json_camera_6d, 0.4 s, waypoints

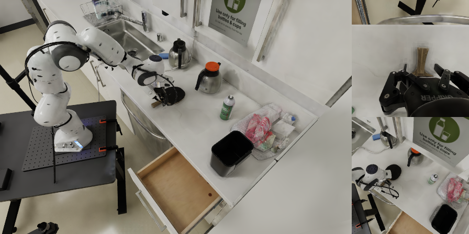R -105 -101 1292, 0 60 80, -64 -62 47, 88. Camera 980, 0 -61 -79
{"arm": {"position": [-0.105, -0.101, 1.292], "rotation": [-0.771, 0.506, -0.386, -0.636, -0.615, 0.465], "gripper": 0.088}}

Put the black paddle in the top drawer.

{"arm": {"position": [-0.106, -0.102, 1.290], "rotation": [-0.771, 0.507, -0.386, -0.637, -0.613, 0.466], "gripper": 0.088}}
